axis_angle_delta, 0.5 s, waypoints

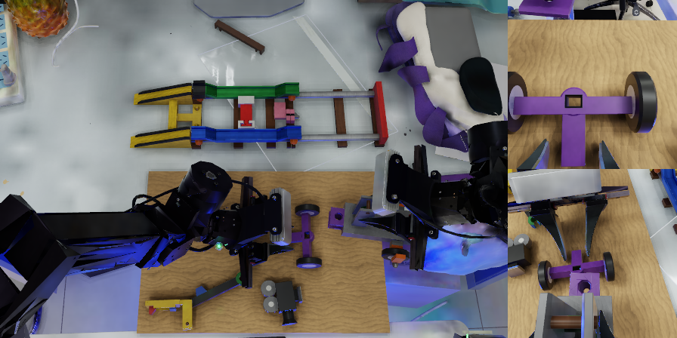R 218 -174 135, 14 77 -62, 98 -18 0, 22. L 214 -71 21, -3 -86 -51, -100 4 -1, 30. Camera -5 -2 855, 37 -2 -93, -4 -100 1

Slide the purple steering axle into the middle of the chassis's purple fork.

right position: 0.0 0.0 0.0; rotation: -0.30 0.72 0.63 0.1; gripper: 0.0
left position: 0.1 -0.1 0.6; rotation: 0.95 -0.23 -0.23 0.4; gripper: 0.0
